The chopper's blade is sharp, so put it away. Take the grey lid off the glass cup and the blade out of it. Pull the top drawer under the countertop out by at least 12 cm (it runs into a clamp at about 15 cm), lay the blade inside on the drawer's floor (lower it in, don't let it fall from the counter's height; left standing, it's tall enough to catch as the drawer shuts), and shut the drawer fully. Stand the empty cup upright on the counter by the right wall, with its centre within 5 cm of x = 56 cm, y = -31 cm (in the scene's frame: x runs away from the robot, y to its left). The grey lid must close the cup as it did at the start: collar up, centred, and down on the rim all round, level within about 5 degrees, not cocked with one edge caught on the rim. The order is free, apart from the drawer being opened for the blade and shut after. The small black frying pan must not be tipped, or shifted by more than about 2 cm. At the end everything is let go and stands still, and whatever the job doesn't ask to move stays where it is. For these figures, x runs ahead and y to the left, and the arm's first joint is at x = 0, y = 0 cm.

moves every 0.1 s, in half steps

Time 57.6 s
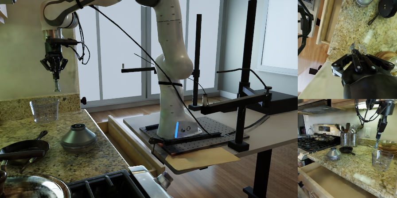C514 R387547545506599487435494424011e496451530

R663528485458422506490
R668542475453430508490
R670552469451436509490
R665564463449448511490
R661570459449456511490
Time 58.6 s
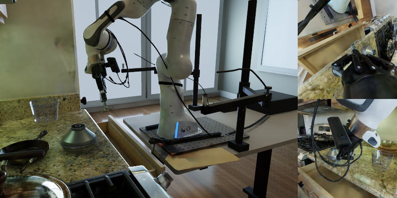C514 R445571534525578442494442419011e519447541

R567598466469490509490
R540608474477496508490
R520620482484498505490
R503630488492500505490
R493640495498500502490
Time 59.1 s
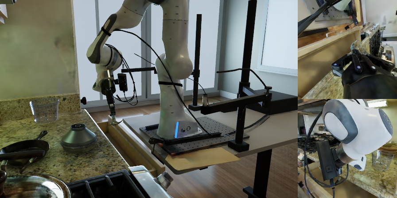C514 R454586525525565429500426432011e505449537

R488644501502500502490
R484646505502500500490e318576438
R481638510e335584451
R479628514504500500490
R482606518
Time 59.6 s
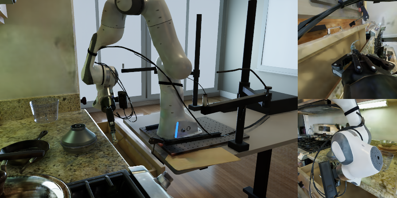C514 R454605521526562426501423436011e480458528

R482588520504504502490
R482564522504504502490
R482548524506504501490
R484532524506504501490
R484522522506506501490
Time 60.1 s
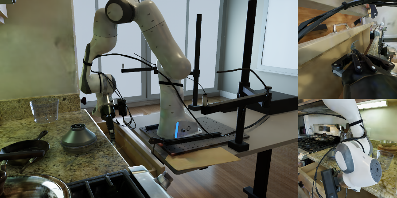C514 R454615520526562426502423437011e469466526

R486516521506506501490
R486514521506506501490
R488514521506506501490
R488514519506506501490
R492514519506504501490
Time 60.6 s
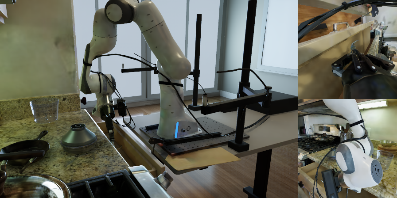C514 R453615521525562426501423436011e469467527

R493512517
R497510512
R499506508
R500502504
hold
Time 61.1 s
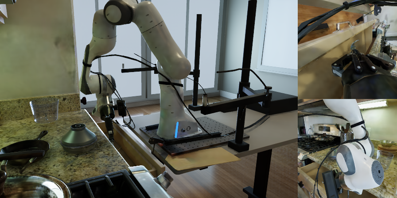C514 R452617523524564427500424435011e468468527

hold
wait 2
R502498496
R502498496
hold
hold
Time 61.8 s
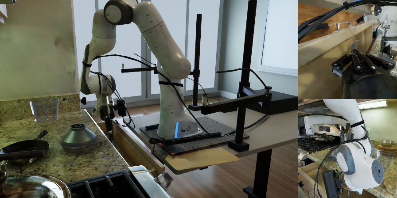C514 R452617523524564427501425434011e468468526

hold
hold
hold
R502498500498502500531
R502498500498502500531
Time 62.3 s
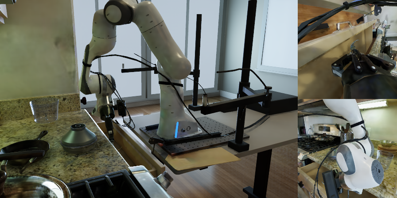C514 R452617523524564427501425434017e468468526

R502498500498500500530
R500498500498500500521
R500498500498500500513
hold
hold
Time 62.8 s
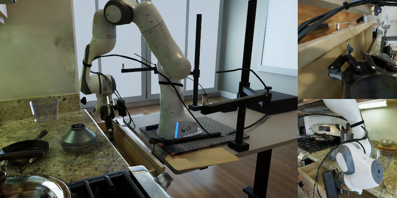C514 R452617523524564427501425434043e468468526

hold
hold
hold
hold
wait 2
R496492504
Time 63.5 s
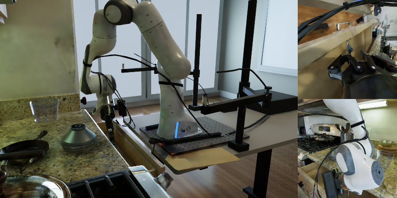C514 R452617523524563426500424435043e468467527

R495486512
R489470535502498500500
R485454554504498502500
R483434580510498501460
R484422594516498503460
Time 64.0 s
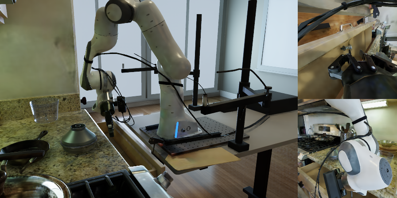C514 R451614529523565427502425434040e470466528

R497420603522498504461
R509424604527496506470
R535444599527496508479
R556466591527494512488
R571484576523494512500
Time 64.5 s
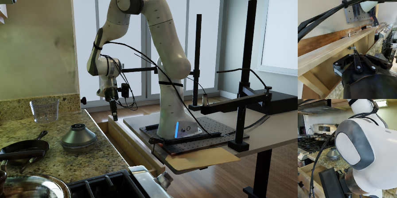C514 R455602552521575437508435425000e484456535

R574496564519492512500
R560510547515492515500
R546522540513492515500
R527538528511494513500
R512552521511494511500
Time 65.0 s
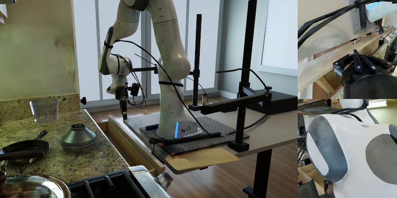C514 R466604559517580442515440421000e491453538

R499560514509496511500
R493568513509498509500
R495562514509496505500
R499552516510496501500
R498536518508496499500
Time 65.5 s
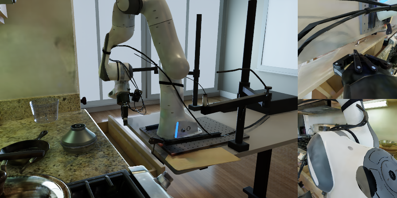C514 R466612558513581443518442421000e484457537

R492524519508498499500
R488516521508498501500e486508505
R488512519508498501500e492506505
R490510519506498501500
R489508517506498501500
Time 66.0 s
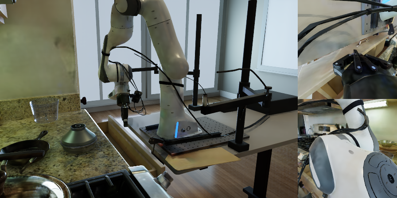C514 R466614559513582444518443420000e482458538

R491508515
R495506511
R499506506
R502504502
hold
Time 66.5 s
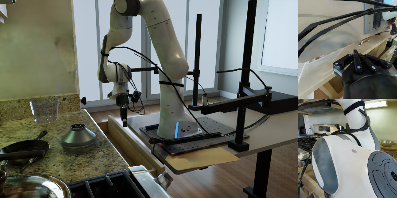C514 R465615560513583446519444419000e481458538

hold
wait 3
R494500497500502502500
R489500495500500504500
R477504490501500510500
R466506483501498516500
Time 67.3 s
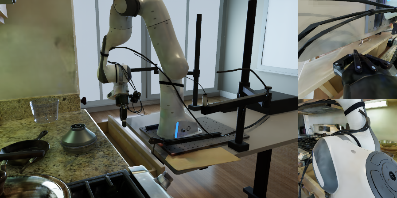C514 R464615560512583446520445419000e481458537

R452510476502496524500
R441512469505496528500
R424512459503496534500
R413512452503496538500
R409510450504494540500
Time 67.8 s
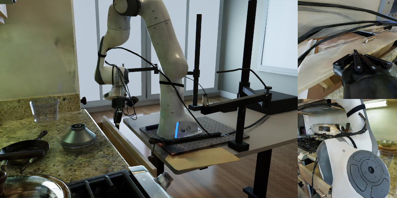C514 R452619555497586449532453418000e480459536

R411510452504494540500
R415510453505496538500
R418512457505496538500
R422512459503496536500
R424514463503496534500
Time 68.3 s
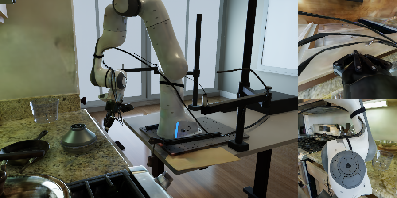C514 R438621548477585452544465417000e477460534

R429512466503496530500
R433512470503496528500
R442510475502496524500
R448506479500496520500
R458504482499498516500
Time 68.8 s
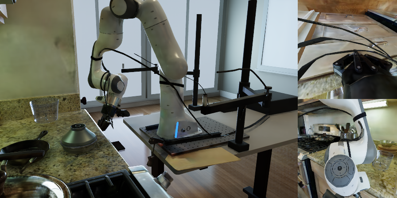C514 R430624544466583455549474417000e474463533

R466500483497498512500
R473498486497498510500
R477496488497498508500
R479494488495498507500
R479494488495498507500
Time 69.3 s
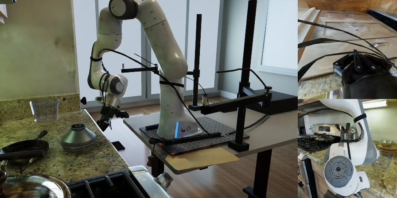C514 R428624544465582455550476417000e473463532

R479494488495498507500
R481494488495500507500
R485494489
R489494493
R491494493
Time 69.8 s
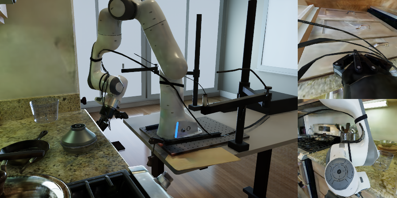C514 R427625543463581454551476417000e472464533

R491494493
R491494493
R491494493
R491494493
R491494493
R491494493
R491494493
R491494493
R498488496500498500500
R506482497
R527464506505496493500
R549444514509494489500
R566416516512494483500
R580394515516498476500
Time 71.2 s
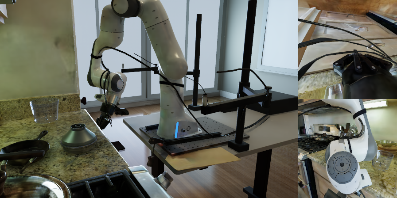C514 R430620546468584455553476418000e479460533

R570370498518502474500
R556354481520506474500
R537338463522512474500
R526328453524514474500e784454508
R520326438528516475500e770476486
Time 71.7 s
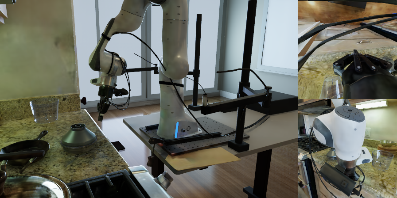C514 R434598543484591463549474417000e509448534

R516324432532518475500e748494461
R516338414534518479540e716508450
R517356400534518481540e684516445
R517394382531514489540
R514432370526512498540
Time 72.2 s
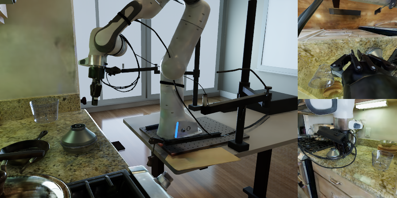C514 R433574525493597476542481411020e537447528

R510470367520508502540
R507494359518504504540
R501506355517502509540
R491506352515502511537
R485508359511502511528
